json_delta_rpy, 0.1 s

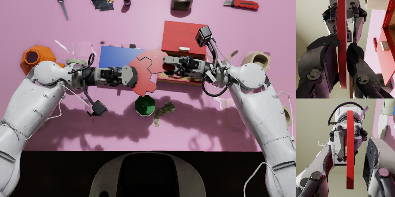R 473 -45 182, 22 98 0, 0 0 -100, 37. L 422 50 182, 0 -100 0, 0 0 -100, 7. Camera 229 3 925, 17 0 -98, 2 -100 0

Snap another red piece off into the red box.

{"right": {"position": {"x": 0.8, "y": -0.1, "z": 0.1}, "rotation": {"roll": 0.1, "pitch": 0.0, "yaw": -0.3}, "grip": 0.00}, "left": {"grip": 0.00}}
